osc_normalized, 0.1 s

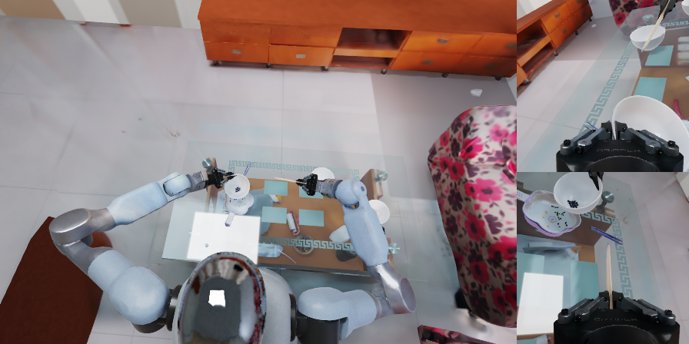R 516 -200 161, 41 55 -73, 90 -10 43, 5. L 539 82 131, 47 -67 -57, -88 -38 -28, 7. Camera 46 -43 1226, 43 1 -90, 8 -100 2

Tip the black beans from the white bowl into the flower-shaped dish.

[0.000, 0.000, 0.000, 0.000, 0.000, 0.000, 1.00, 0.001, -0.002, -0.003, 0.000, 0.000, 0.000, 1.00]
